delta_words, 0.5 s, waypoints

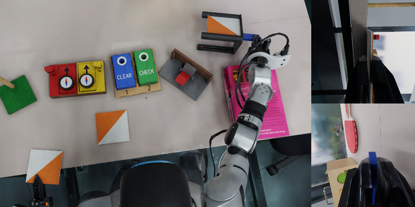R 315 851 407, 14 42 90, -3 91 -42, 8. L -360 919 -20, -21 0 98, 0 -100 0, 3. Camera 921, 0 97 23, 100 0 0

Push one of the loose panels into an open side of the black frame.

R left 17 up 57 near 9 tipaway 2 ccw 4 tipright 1 close 8 L left 16 up 53 near 7 tipnear 4 cw 2 tipleft 8 close 3
